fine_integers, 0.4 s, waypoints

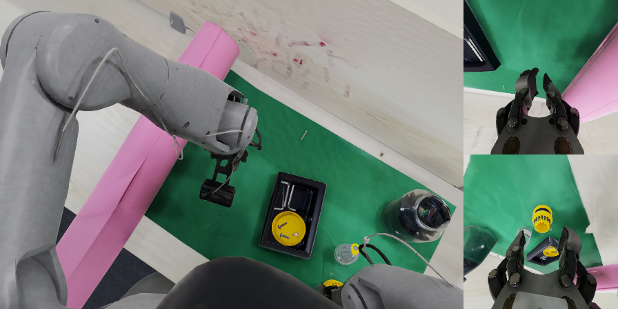R 274 -165 81, 0 0 -100, -81 59 0, 68. L 381 199 90, 0 0 -100, -29 96 0, 8. Camera 175 44 1019, 23 15 -96, 56 -83 0
27363,-16486,8053,-14230,28000,7,6763,38120,19908,9030,-4630,31042,42,812

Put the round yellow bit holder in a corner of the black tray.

27395,-16736,4366,-14197,27972,-33,6836,38127,19884,9045,-4637,31047,48,692
